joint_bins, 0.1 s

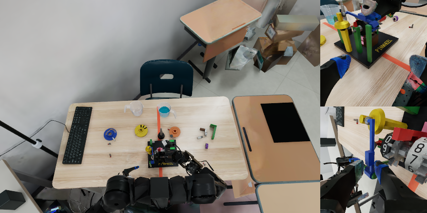R joints 8 29 -45 93 81 -7 -40, 216 36 124, 18 79 -59, 16 -61 -77, 16. L joints 25 -37 33 67 -1 -13 -58, 135 97 92, 63 -77 -14, -77 -63 1, 91. Camera -87 -10 1242, 50 0 -87, -3 -100 -2

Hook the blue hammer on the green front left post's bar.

128 128 128 129 128 127 128 45 128 128 128 128 128 128 128 254
